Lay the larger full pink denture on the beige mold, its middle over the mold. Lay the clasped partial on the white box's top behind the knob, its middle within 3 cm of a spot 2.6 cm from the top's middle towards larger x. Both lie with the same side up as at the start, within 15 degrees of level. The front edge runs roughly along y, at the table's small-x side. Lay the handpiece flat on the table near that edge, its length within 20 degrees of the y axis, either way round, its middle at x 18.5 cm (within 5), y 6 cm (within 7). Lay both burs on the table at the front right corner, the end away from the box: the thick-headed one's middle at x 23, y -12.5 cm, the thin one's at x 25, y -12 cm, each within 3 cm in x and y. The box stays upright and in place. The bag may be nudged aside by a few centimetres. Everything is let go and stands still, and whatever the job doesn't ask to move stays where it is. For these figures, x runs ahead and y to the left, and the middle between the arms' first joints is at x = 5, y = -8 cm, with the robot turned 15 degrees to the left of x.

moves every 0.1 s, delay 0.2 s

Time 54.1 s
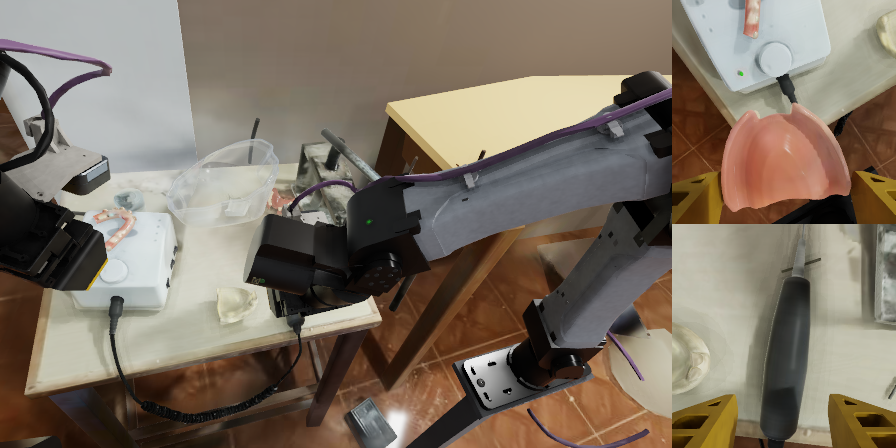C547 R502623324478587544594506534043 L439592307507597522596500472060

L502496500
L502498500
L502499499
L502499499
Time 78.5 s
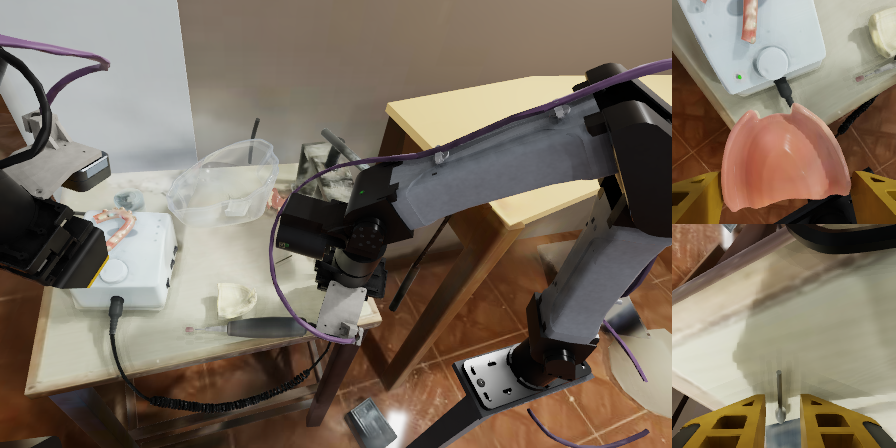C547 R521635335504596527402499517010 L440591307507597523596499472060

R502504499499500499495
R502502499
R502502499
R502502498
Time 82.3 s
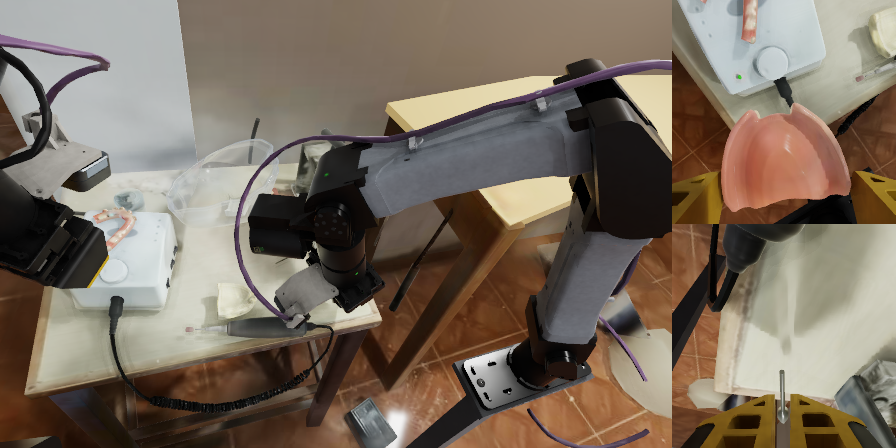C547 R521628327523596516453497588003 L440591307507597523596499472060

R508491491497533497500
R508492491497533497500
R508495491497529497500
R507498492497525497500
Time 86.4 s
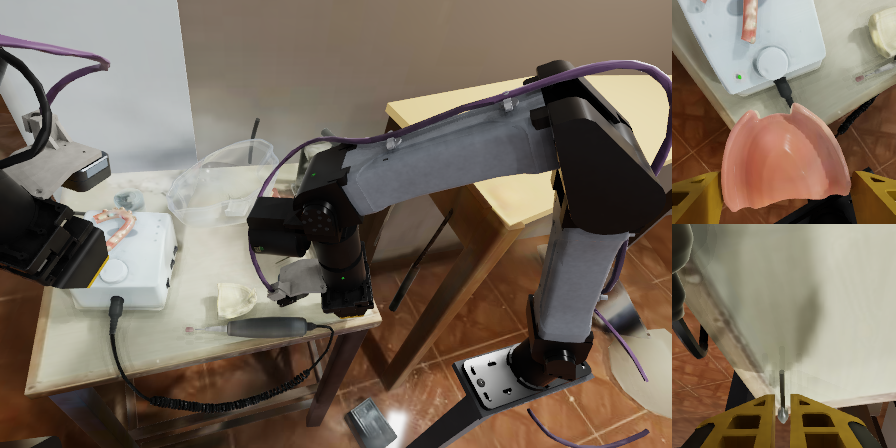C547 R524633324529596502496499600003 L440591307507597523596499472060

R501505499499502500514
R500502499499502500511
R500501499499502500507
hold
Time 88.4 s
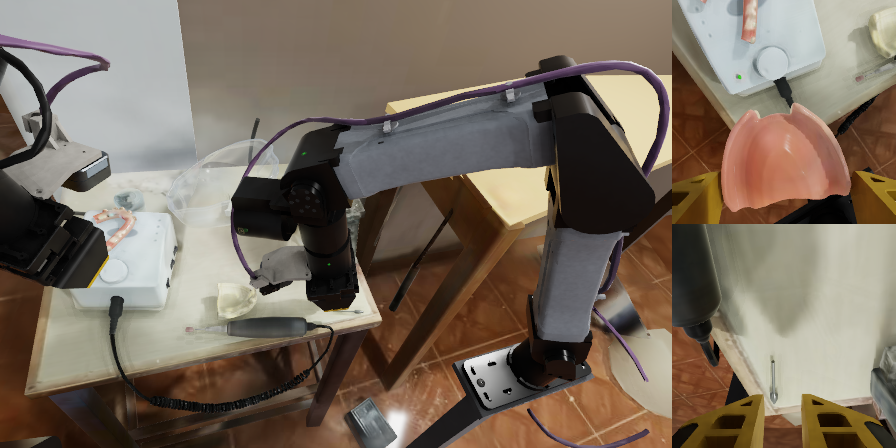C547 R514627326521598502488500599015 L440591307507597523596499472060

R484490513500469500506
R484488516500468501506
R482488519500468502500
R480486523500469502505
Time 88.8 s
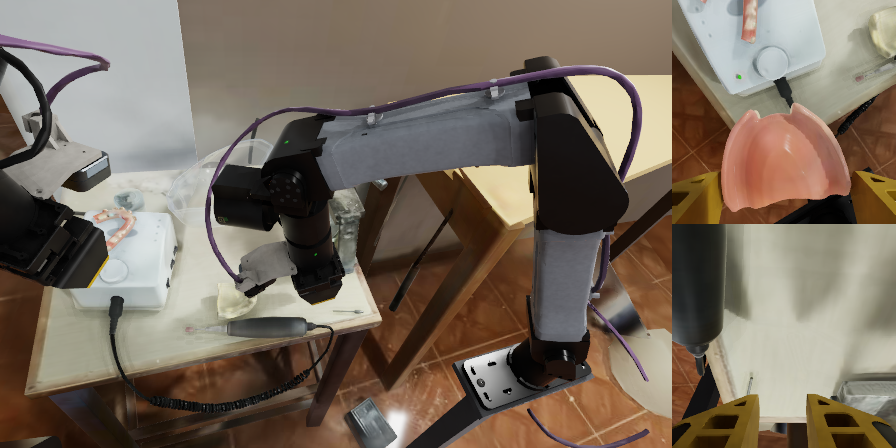C547 R508626329518598505464501593021 L440591307507597523596499472060

R480485525500470501500
R485487520501476500500
R489490518501479499500
R492492515501482498500
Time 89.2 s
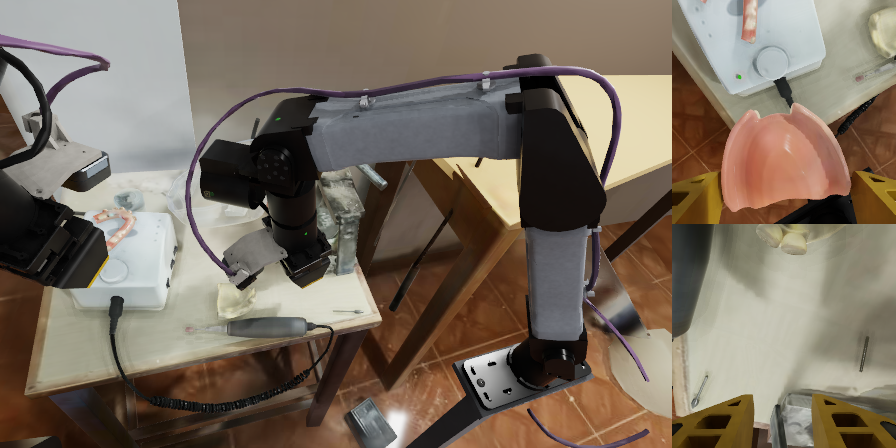C547 R500623335511599507443500582026 L440591307507597523596499472060

R491493516501484498500
R492494516501487499500
R496494512501489498500
R499497509501491498500
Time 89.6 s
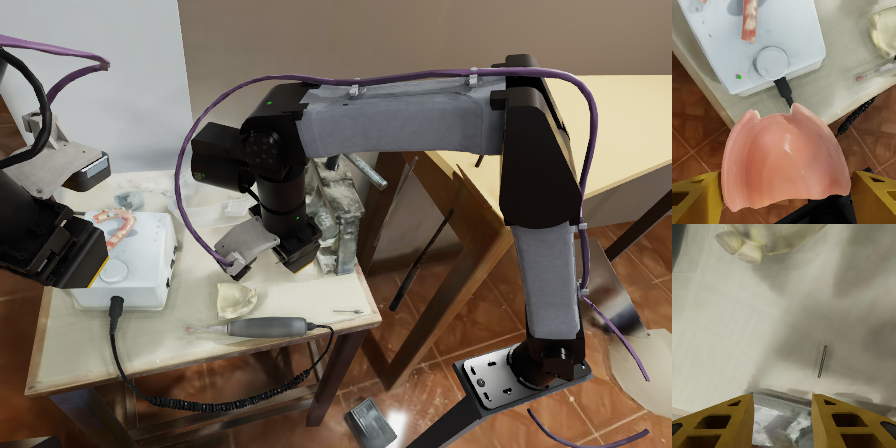C547 R497622339509599508434500575026 L440591307507597523596499472060

R501500506502493498500
R501502505502494498500
R501504505502495498500
R501507506502495498500
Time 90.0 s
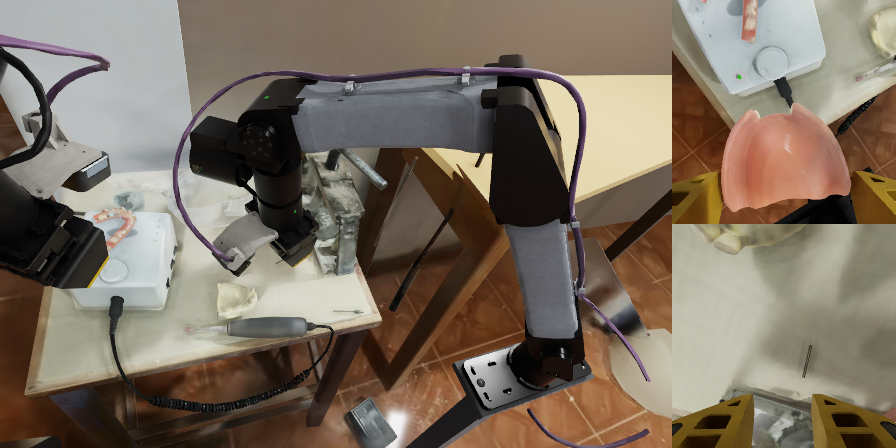C547 R496623340509599508431501572026 L440591307507597523596499472060

R501506506502496499500
R500504506502496499500
R500502505502496500500
R499501504502496500500
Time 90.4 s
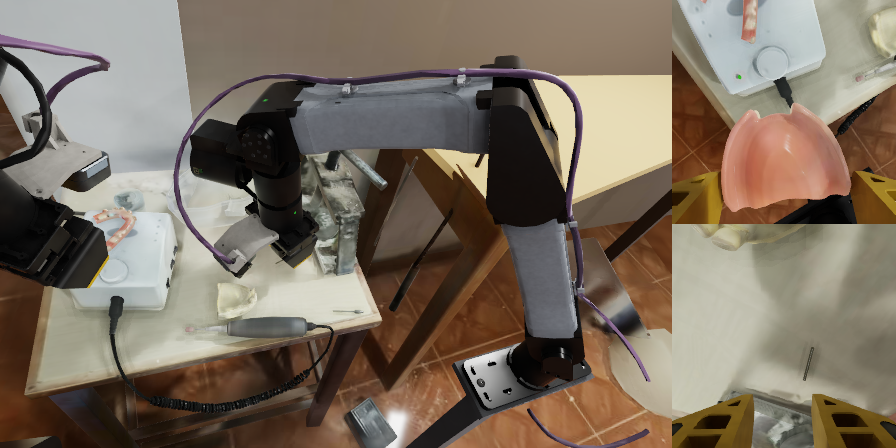C547 R497624341511599507430502572026 L440591307507597523596499472060

R499501504502496500500
R499501504503496500500
R499501504503496500500
R499501504503497500500
R499500504502497500500
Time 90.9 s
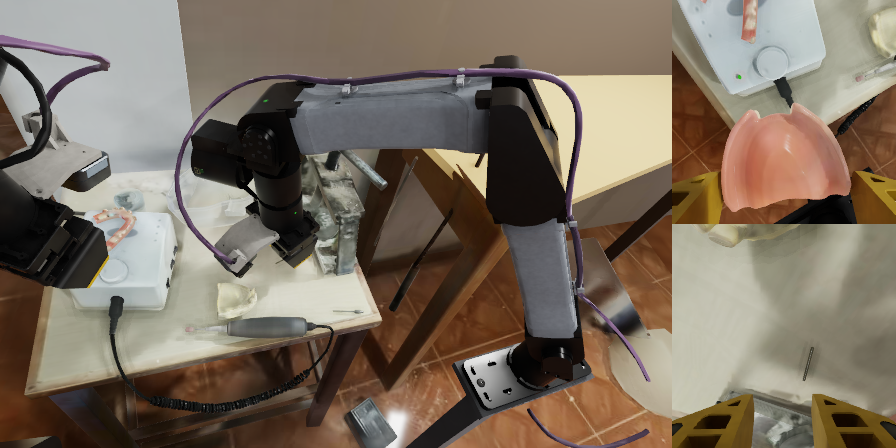C547 R497624341510599507430502571026 L440591307507597523596499472060

R499500504502497500500
R499500504502497500500
R499500504503496500500
R499500504503496500500
R499500503502497500500
R500500503502497500500
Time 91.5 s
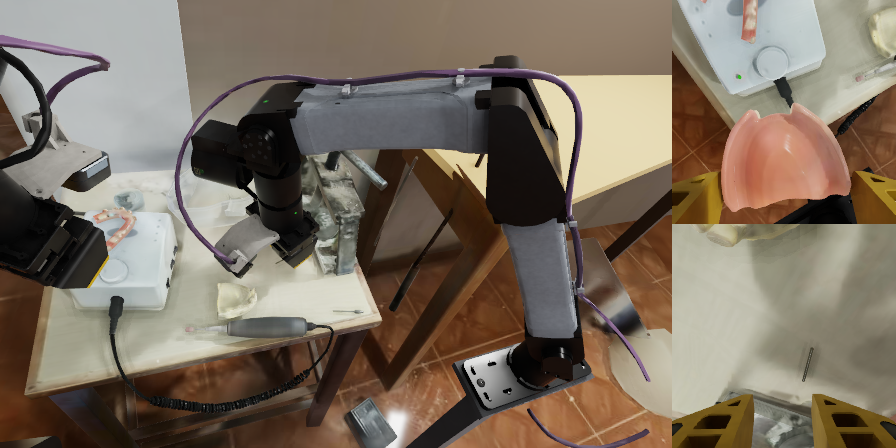C547 R497624341510599508429502571026 L440591307507597523596499472060

R500500503502497499500
R500500503502497499500
R500500503502498500500
R500500503
R500500502
R500500502
R500500502
R499499503
R499499503
R499499502
R500506507
R501513512
R502518515
R501519515
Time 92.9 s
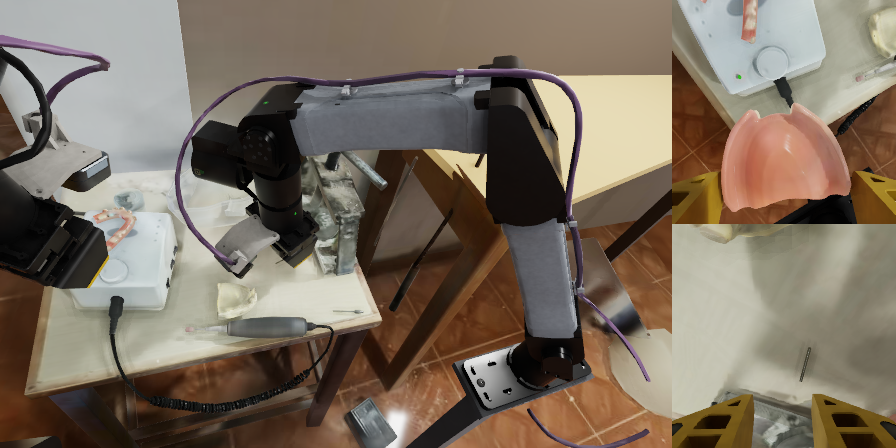C547 R497626343510599508429501571026 L440591307507597523596499472060

R499518512501497500500
R497511507501497500500
R497509505502497500500
R498509504
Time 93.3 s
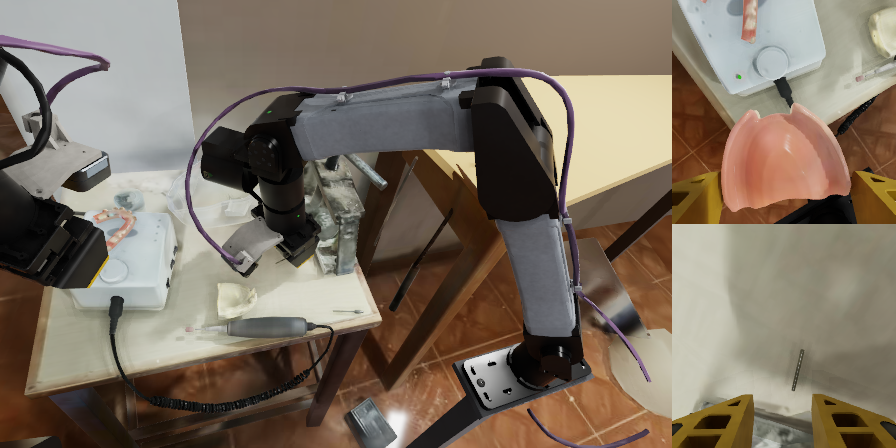C547 R498631346511599508429502571026 L440591307507597523596499472060

R499510505
R500510504
R500510504
R499510504
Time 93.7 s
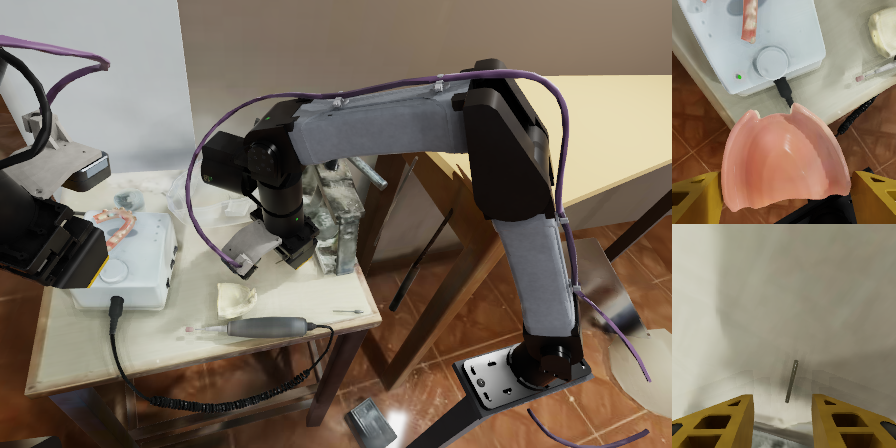C547 R498633346511599509429501570026 L440591307507597523596499472060

R499509504
R499507503
R500504503
R500504503
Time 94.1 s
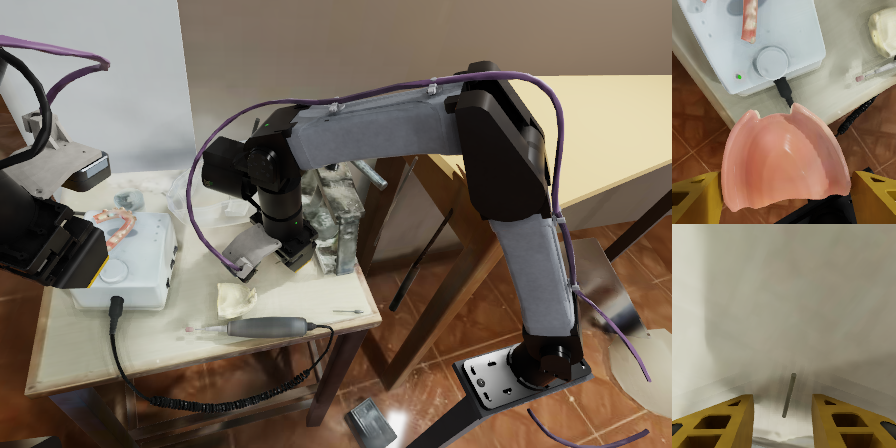C547 R497635347510599509429501570026 L440591307507597523596499472060

R500504503
R500504503
R500504503
R500504503
R500504503
R500504503501498500495
R500504503501498500495
R501504502501499500492
R502504501500499499492
R502504501500499499492
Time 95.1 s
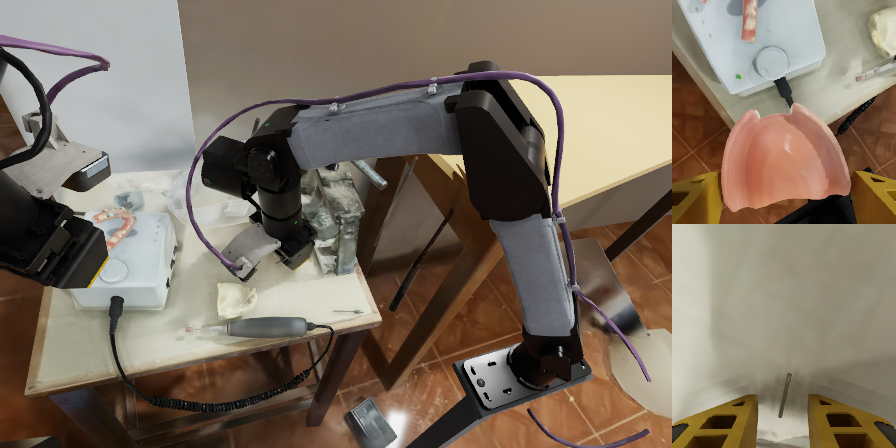C547 R497635347509599510429500570017 L440591307507597523596499472060

R503504501500499498493
R503504501500499498495
R503504501500499498495
R503504501500499499495
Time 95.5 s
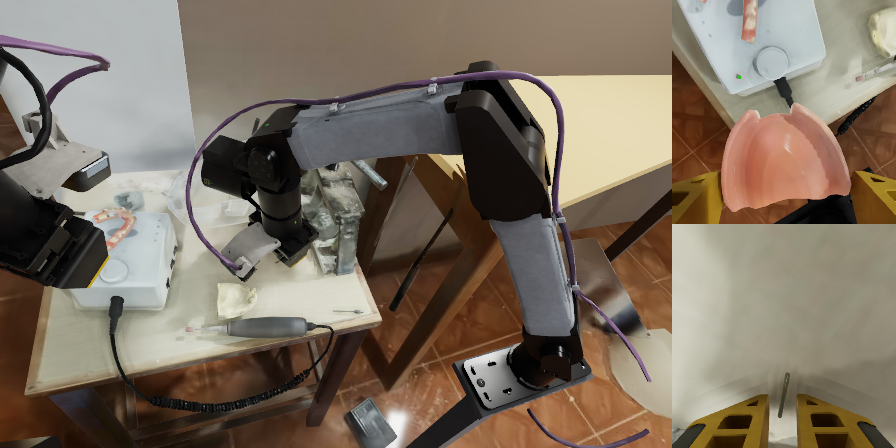C547 R497635347509599510429500570007 L440591307507597523596499472060

R503504501
R503504500
R502504501
R503504501
R503504501500499499506
R502504500
R503504501
R503504501
R502504501
R502504500
R503504500
R503504501
R503497499
R504491497
R507481491500497499500
R510471485500494499500
R516469476500487499500
R519467467500480499500
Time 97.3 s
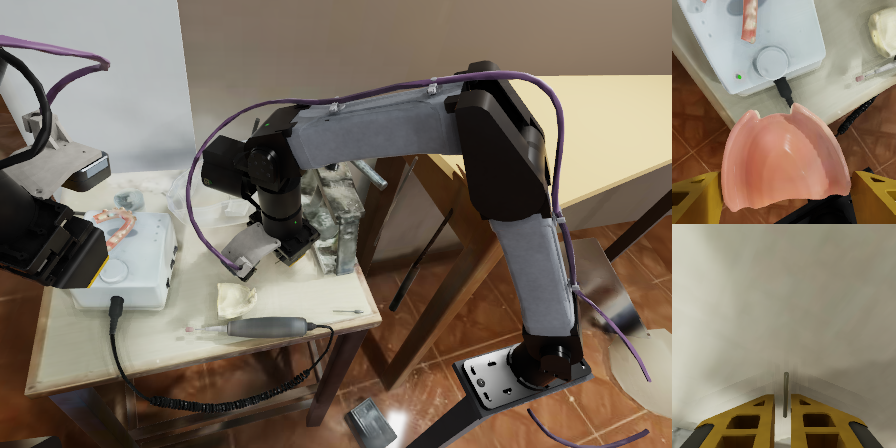C547 R498635347510599510428500570004 L440591307507597523596499472060

R520468465501475501500
R519472469501472502500
R521477476501472503500
R518480483501471504500
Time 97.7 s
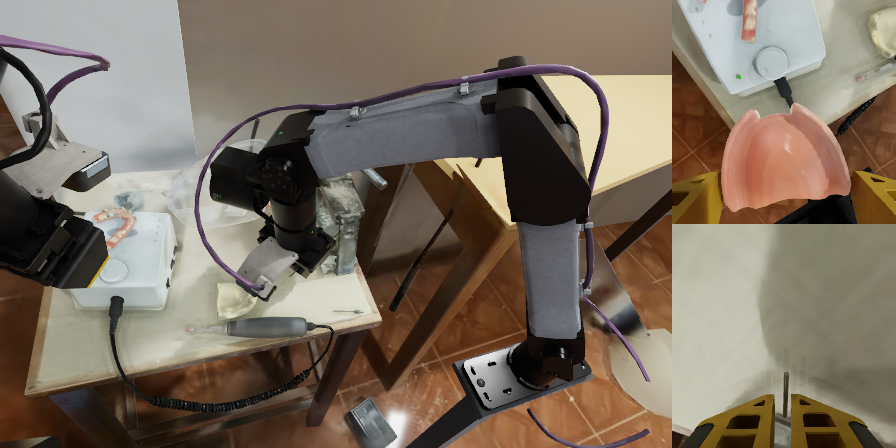C547 R505630337512599510416505554004 L440591307507597523596499472060

R518481487502470506500
R517481490502470507500
R520482495502470507500
R517484499502473507500
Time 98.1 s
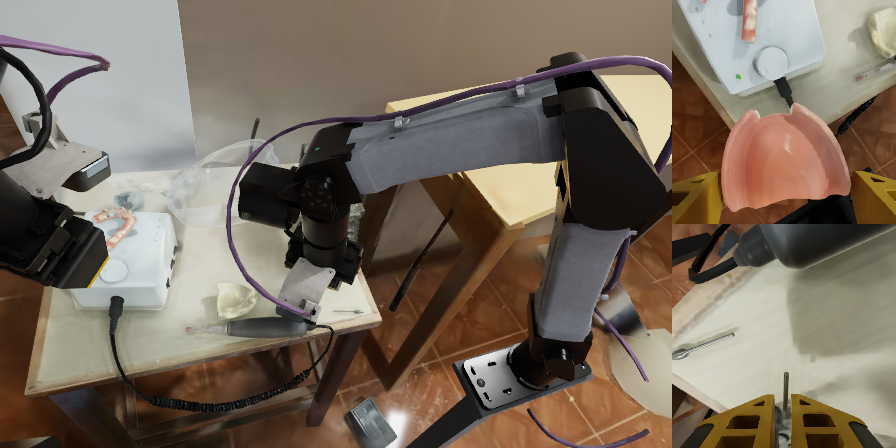C547 R516628331510599511404507528004 L440591307507597523596499472060

R513486502502477506500
R508491504502482506500
R505494507502486506500
R504496507502489506500
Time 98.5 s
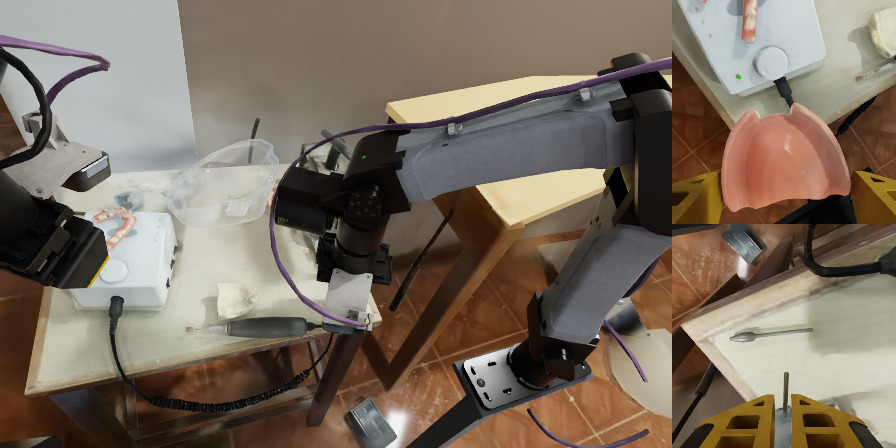C547 R522627330507599512401506509004 L440591307507597523596499472060

R502495506502491506500
R499492505502493506500
R496493503503495506500
R494494503503496506500
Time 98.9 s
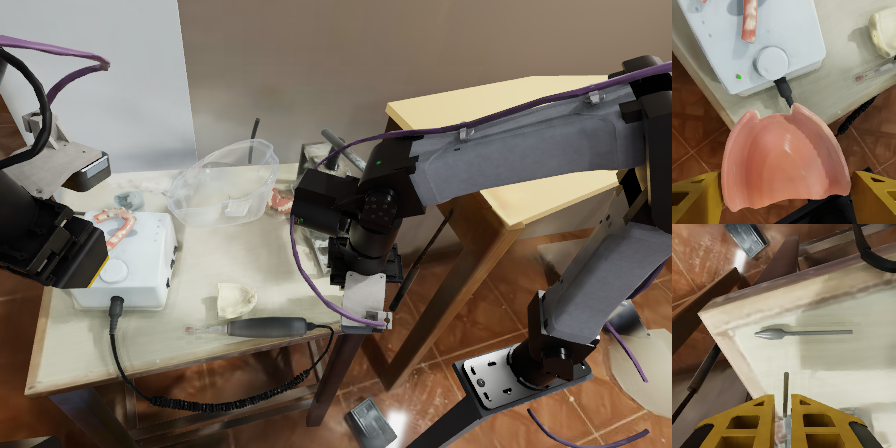C547 R526630332506599512400506501004 L440591307507597523596499472060

R495497502502497506500
R495497502502498505500
R495495502502498505500
R494493502502499505500
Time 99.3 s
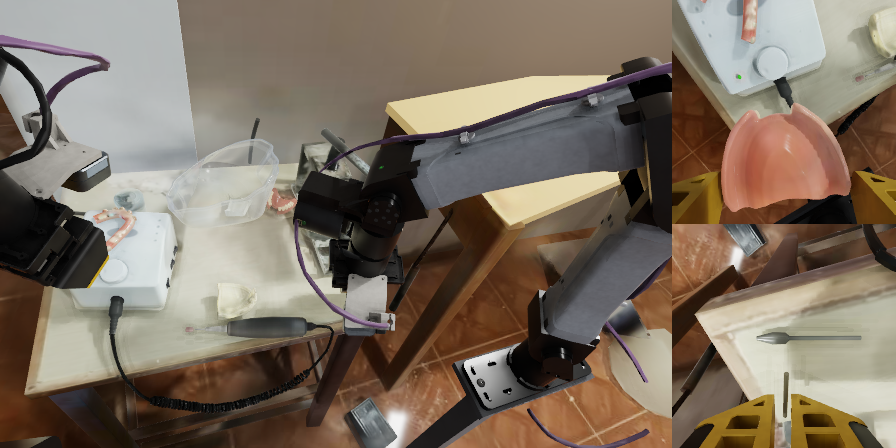C547 R526632332505599512400505499004 L440591307507597523596499472060

R495492502502499504500
R496492502502499504500
R497492502502499504500
R497492501502499504500
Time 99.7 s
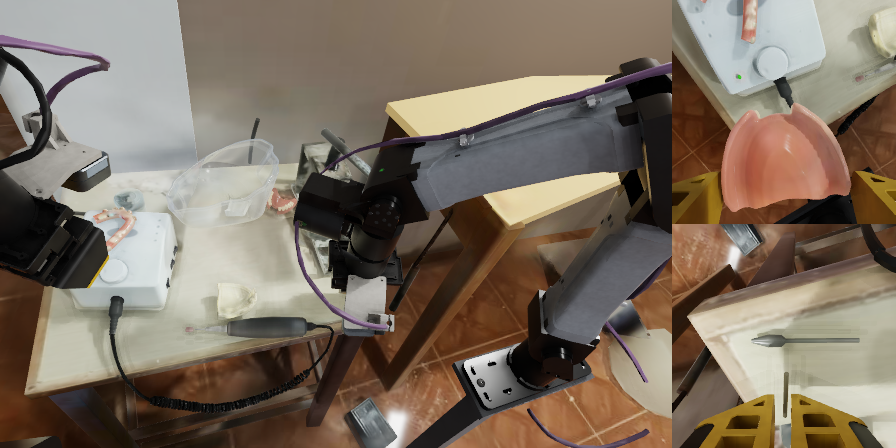C547 R525632332504599512400504499004 L440591307507597523596499472060

R497492501502499503500
R496491501502499504500
R496491501502499504500
R496491501501499504500
R496491501501499504500
R496491501502499504500
R496491502502499504500
R496491502502499504500
R496491502502499504500
R496491501502499503500
R496491501502499503500
R496491501502499504500
R497491502501499504500
R497491501501499504500
R496491501502499503500
R496491501502499503500
R497491501502499503500
R496491501502499504500
R496491501501499504500
R496494501501499504500
R496497501502499503500
R496500501502499503500
R497500501502499503500
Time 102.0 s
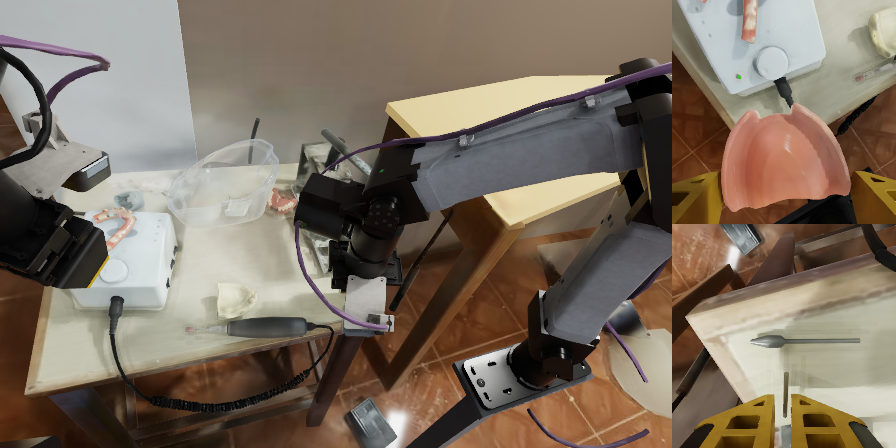C547 R525632332503599512400503499004 L440591307507597523596499472060

R497502501501499503500
R497503501501499503500
R496502501501499502500
R496501501501499502514
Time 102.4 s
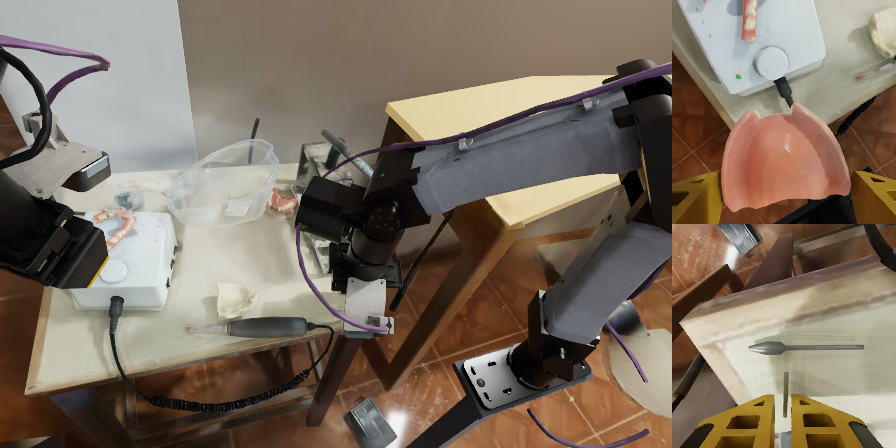C547 R525634332502599513400502499004 L440591307507597523596499472060

R497499501501499502511
R497498501501499502506
R498498501
R498497501
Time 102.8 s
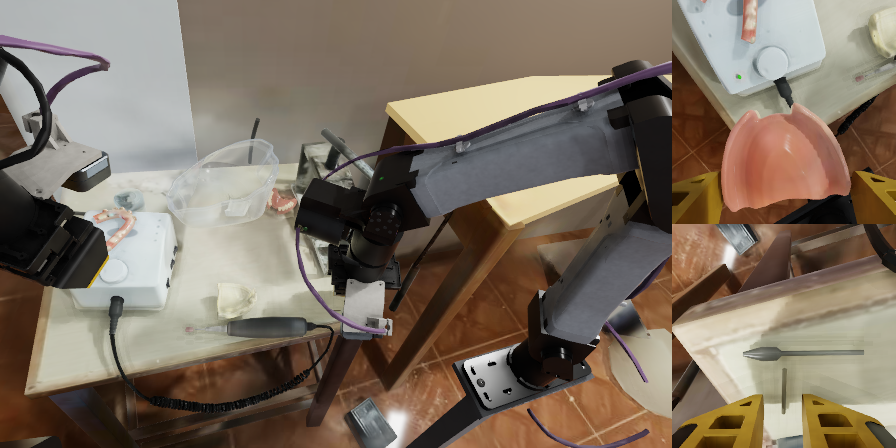C547 R525634332502599513400502499015 L440591307507597523596499472060

R498498501
R498498501
R498498501
R499497501
R499498501
R499498501
R499497501
R498497501
R498497500
R498497500
R498497500
R498497501
R498497501
R498497500
R498497500
R498497500
R499497500
R498497501
R498497501
R498497500
R498497500
R498497500
R499497501
R498497501
R499497501
R499497500
R499490500
R499483500
R503474501500504501500
R507464501499508501500
R513459502497516502500
R520459501496523502500
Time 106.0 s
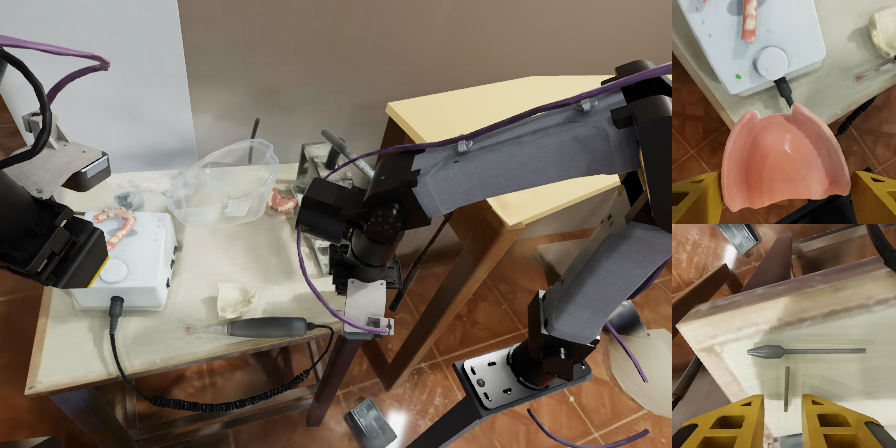C547 R525632332502599513400502499015 L440591307507597523596499472060

R526463499494527501500 L506503503501505500500
R527466496492529501500 L512506505501510500500
R525467496490529502500 L520511508501517499500
R524467495490530503500 L524515511502522499500
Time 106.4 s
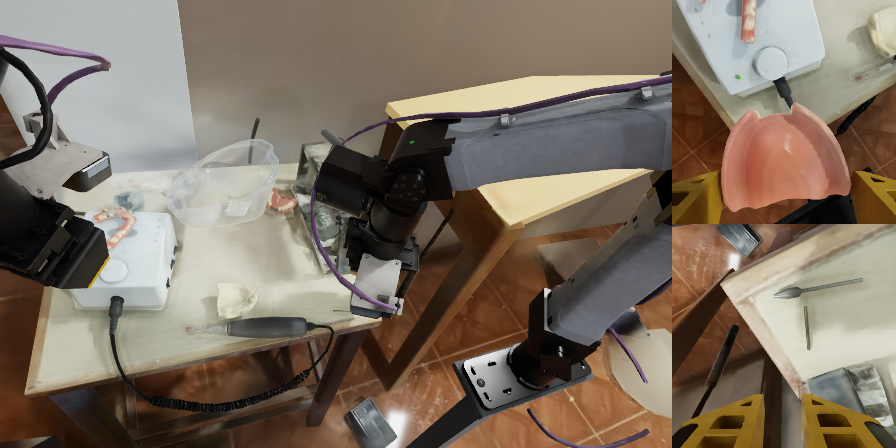C547 R531622335502599511402500521015 L441591307508597523595499469060

R522467495490530504500 L526517515503525499500
R521466494490529504500 L527517517504527498500
R520467494490529505500 L527517518504527497500
R519467494490529506500 L527516518504528497500
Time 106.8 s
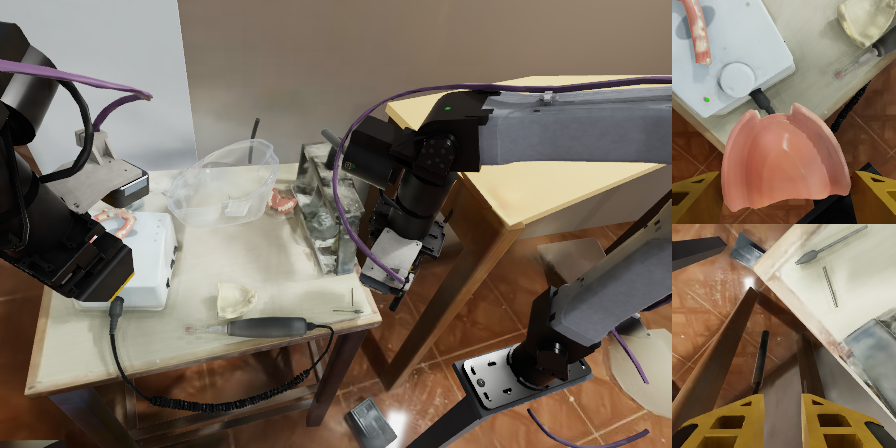C547 R538615337502600504412500547015 L448595309512597520586499449060

R518469493490529506500 L528516517504528496500
R516469493491530507500 L529517516505529496500
R515470492492530507500 L528517515505529495500
R515471492492530507500 L528517514504529495500
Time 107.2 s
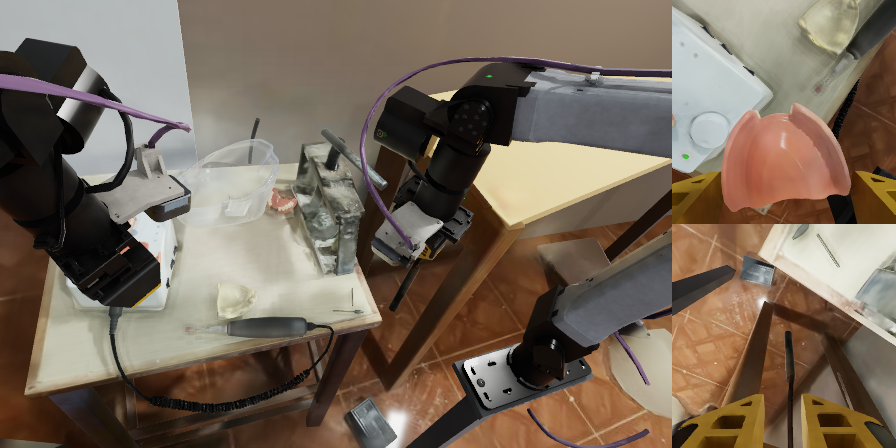C547 R544609338497600498428499570015 L455600312519597517571499429060

R514471493493530508500 L529518515504529495500
R513471494494530508500 L530519514504529495500
R513472493495530508500 L531520514503529494500
R512473493495529508500 L532520514503529494500
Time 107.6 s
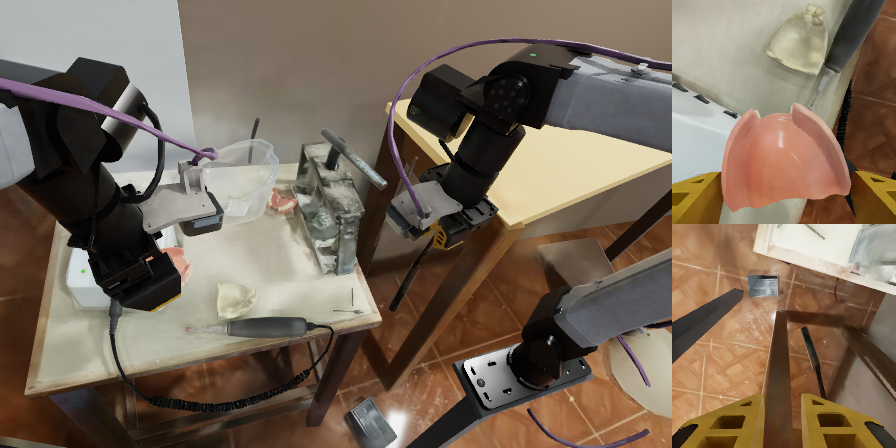C547 R549603339491600496451499587015 L462605315525596512550498413060

R512474494495530508500 L534522515503528495500
R511475494496528507500 L534521515503527495500
R506479494497522506500 L527514513503520495500
R506479494497522506500 L523511513504516495500
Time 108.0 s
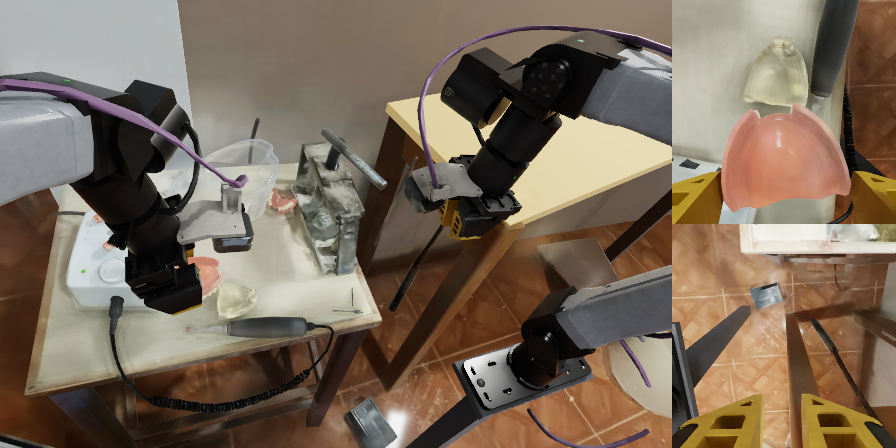C547 R554597339485599499479498598015 L471613318529596503523496403060

R507479495498522507500 L522508514504514495500
R506480496498520507500 L521507512504512495500
R505479495499520507500 L517507511503509496500
R504480495499519507500 L513506509503507496500
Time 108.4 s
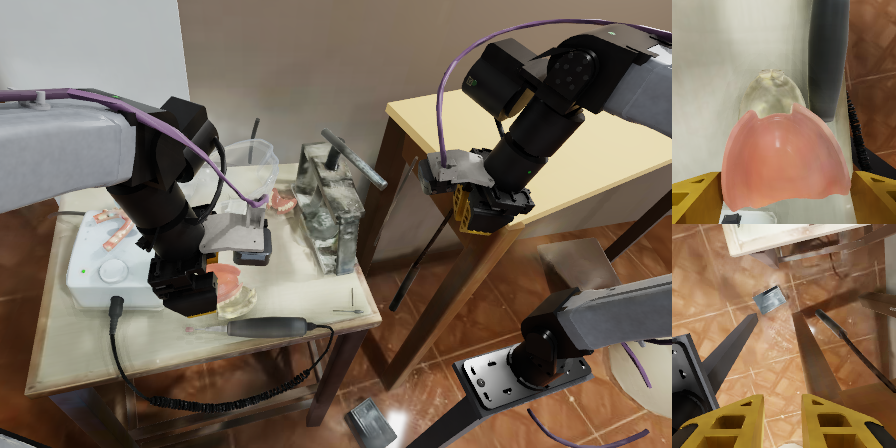C547 R557595339483599501496498600015 L475617320530595501513497401060

R504481496499519506500 L511506508502506496500
R503483495499515506500 L510506506501505496500
R503483496499514506500 L509505504501504496500
R503483496500515506500 L509503503501504496500
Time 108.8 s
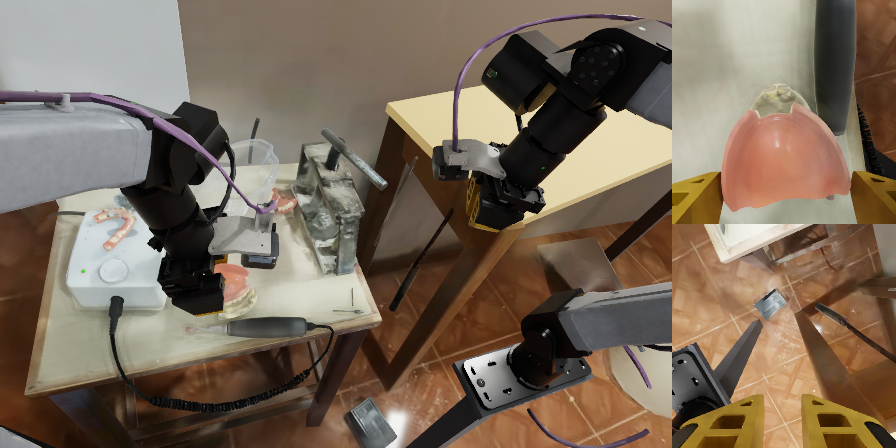C547 R559592340481598504511499599015 L476618322530595501510498400060

R504482496500516506500 L508503501500503496500
R502483496501514506500 L508503500500503497500
R501485496501510505500 L507503500499503497500
R499488496500506505500 L507503500499503497500
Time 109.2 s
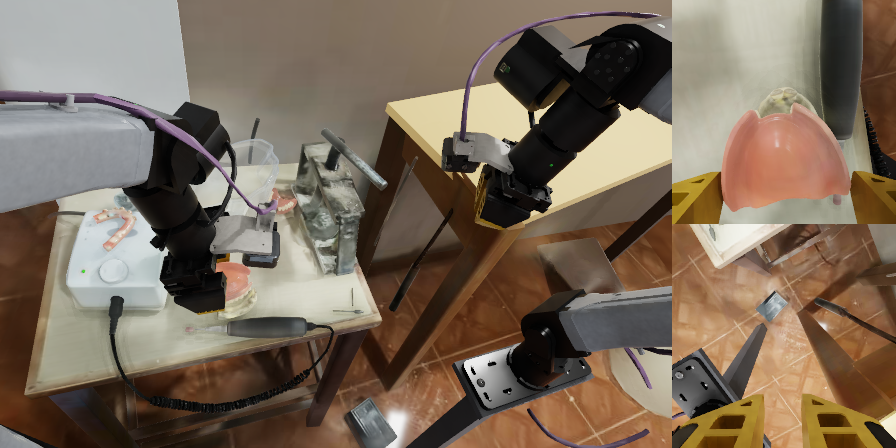C547 R561591340480598506524499597015 L477618322531595502509499400060

R499489497500504504500 L507503500499503497500
R498489497501504504500 L507503500499503497500
R497489497501503504500 L507503500499503497500
R497489497501503505500 L507503500499503497500
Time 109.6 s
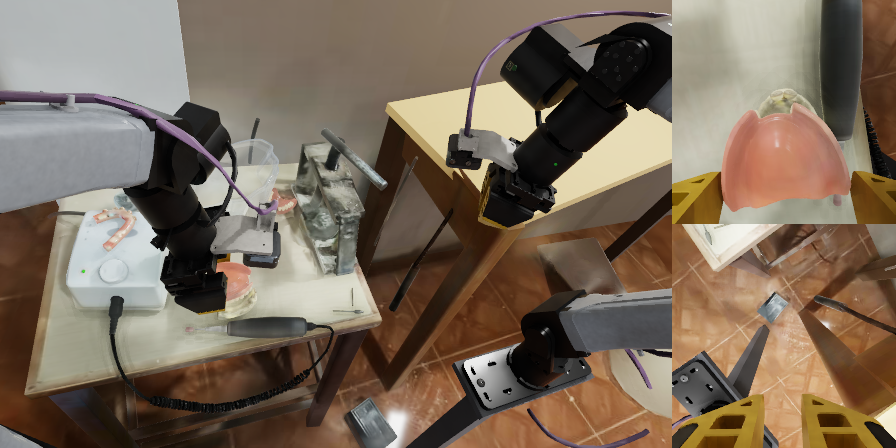C547 R561590339480598506526499596015 L477618322531595502509499400060

R498489497501503504500 L507503500499503497500
R497489497501502504500 L507503500499503497500
R497489497501502504500 L506502500500503497500
R498489497501502504500 L504500501
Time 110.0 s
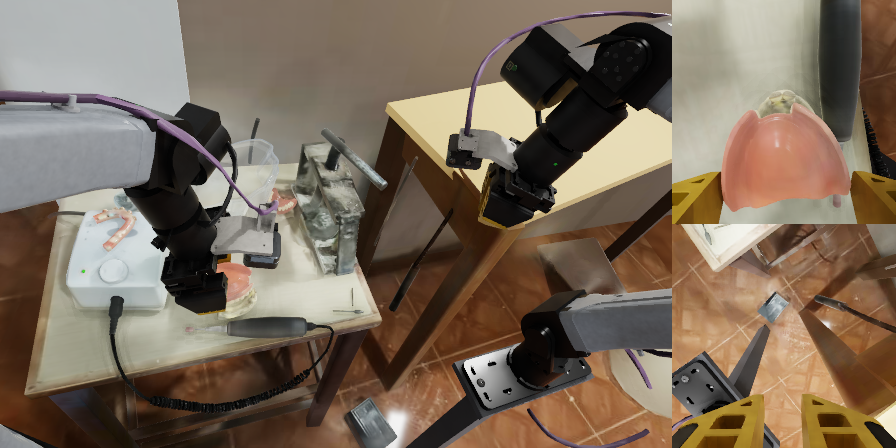C547 R561590339480598506527499596015 L477619322531595501508498400060

R498489498501502504500 L502500501
R497489497501502504500
R497489497501502505500
R497489497501502505500
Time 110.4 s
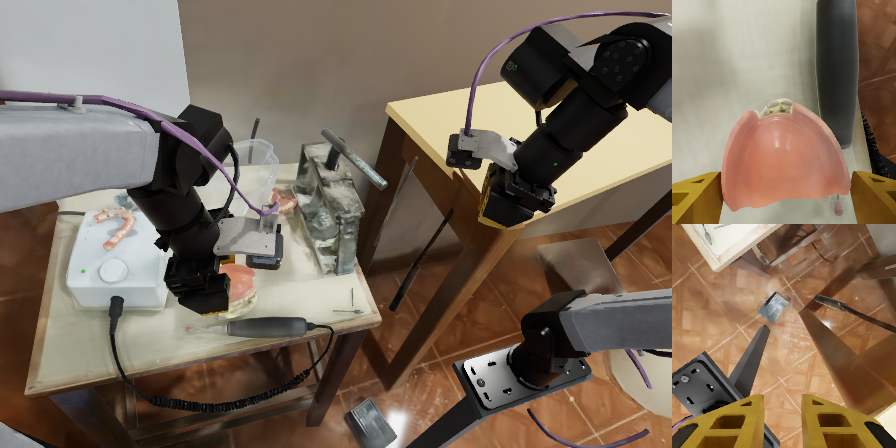C547 R561590339480598506527499596015 L478619323533594501506499400060

R497489497501502504500
R497489497501502504500
R497489497501502504500
R497489497501502505500
R497489497501502505500
R497489497501502504500
R497489497501502504500
R497489497501502504500
R497489497501502504500
R497489497501502505500
R498490497501502504500
R498492497500501504500
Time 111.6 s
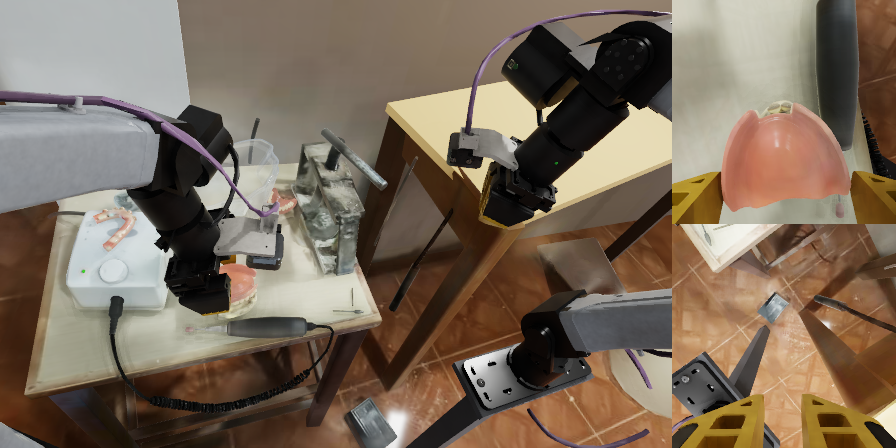C547 R561590340479598507528499596015 L478619322534594501506499400060

R498492497500501503500
R497492497500501504500
R497493497500501503500
R497493497500501503500
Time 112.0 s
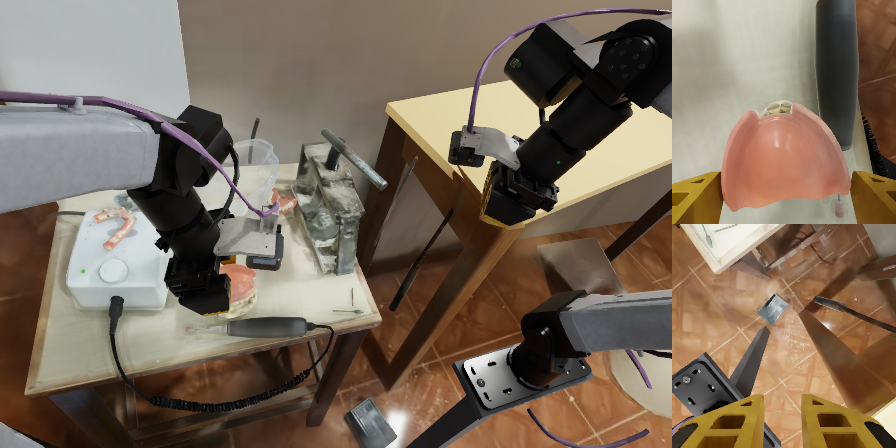C547 R561589339479598507528499596015 L478619322534594501506499400060

R497493497500501503500
R498493498501501503500 L500504500
R498493498501501503500 L500508500
R498493498501502503500 L500509500
R498493498501501503500 L500509502
R498493498501501503500 L501509503
R498493498501501503500 L501510503
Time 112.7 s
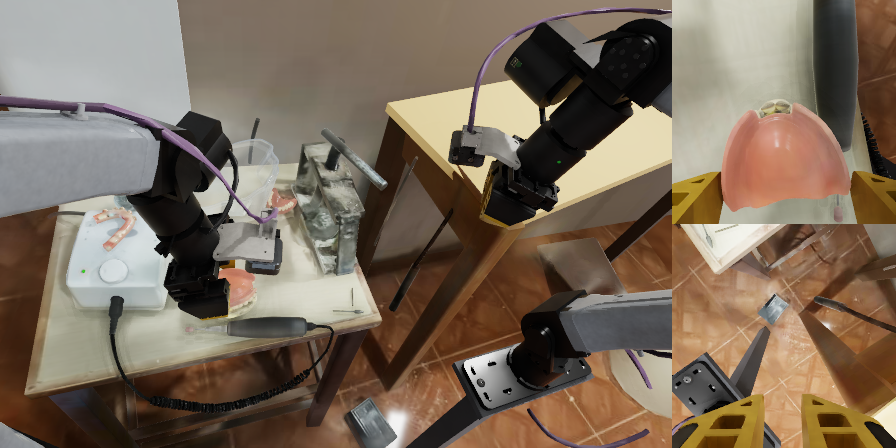C547 R561589339479598507528499596015 L478621322534594501506499400060

R498493498501501503500 L501510502
R498493498501501503500 L500510502
R498493498501501503500 L500507502500500500529
R498493498501501503500 L500504502500500500529
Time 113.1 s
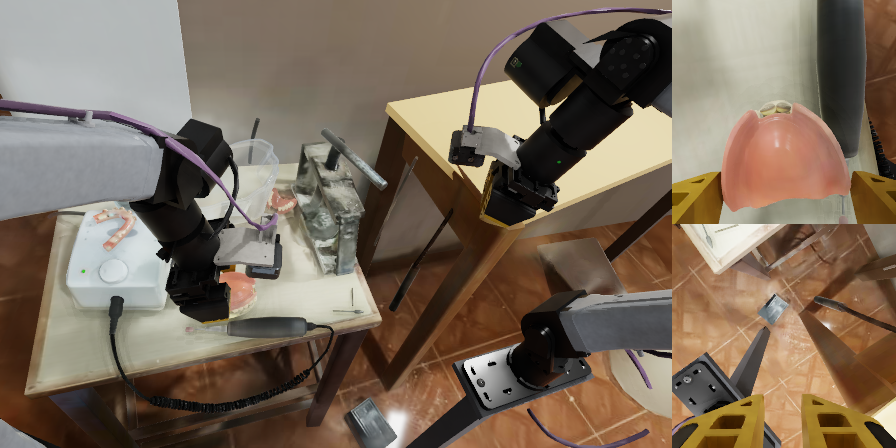C547 R561589339479598507528499596015 L478624322534594501506499400060

R498494498500501503500 L501502502500500500516
R498496498 L501502502
R498499499 L501502501
L500502501
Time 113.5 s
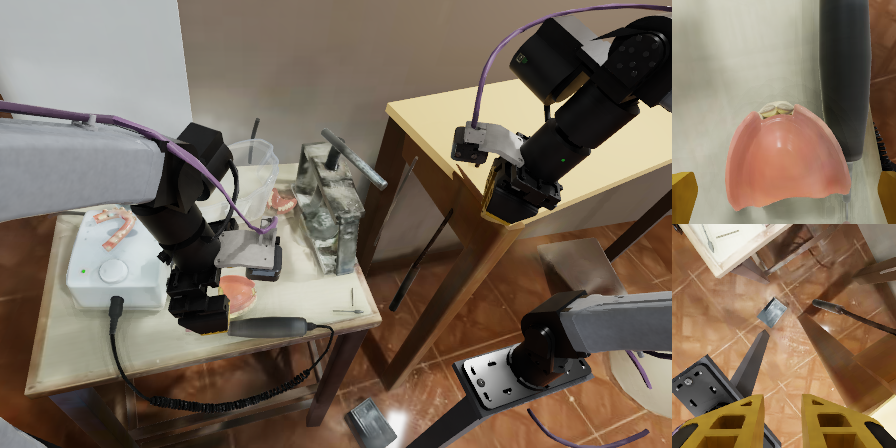C547 R561588339477597508528499596015 L478624322534594501506499400088

hold
hold
hold
hold
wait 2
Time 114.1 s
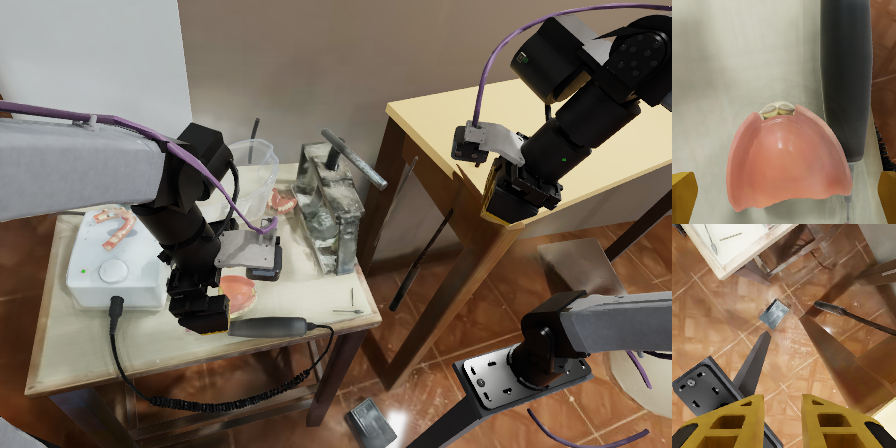C547 R561588339476597508528499596015 L478625322534594501506499400088

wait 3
L500493501
L500487501
L501475501
L501464501
L497451490
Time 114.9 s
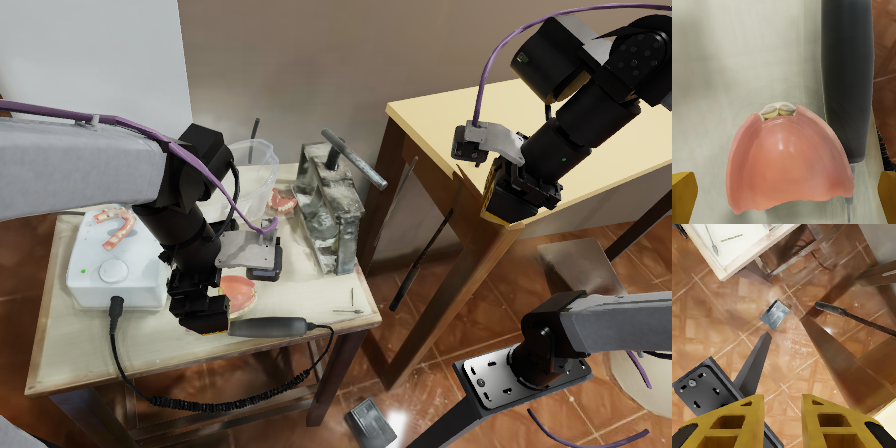C547 R561588339476597507529500596015 L479624323534594501506499400088

L493442478
L491443470
L491449468
L492467474497499501500
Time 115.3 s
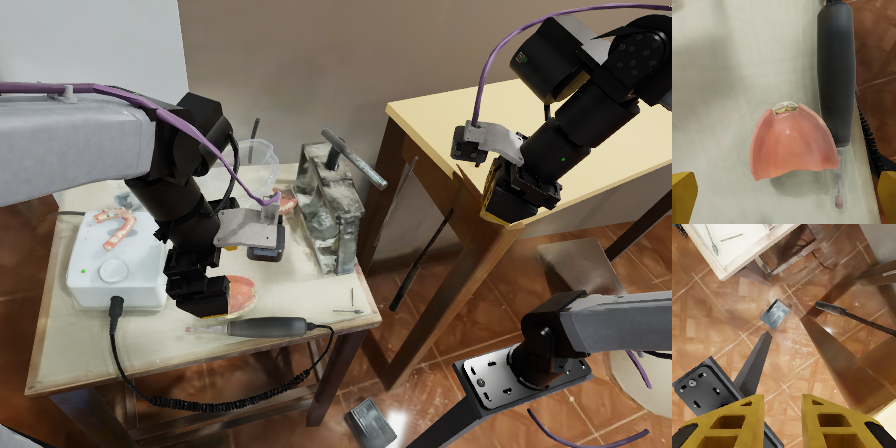C547 R561588339476597507529500596015 L478611322534594503506501400088

L494481480496499501500
L496488486497499501500
L498489491
L498489493
